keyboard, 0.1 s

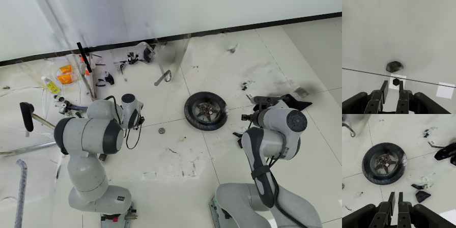R 399 861 457, -1 87 49, 100 3 -3, 10. L -209 1222 569, -1 100 0, 92 1 39, 24. Camera 1256, 2 88 48, 100 -2 0

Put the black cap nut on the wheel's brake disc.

R> x1
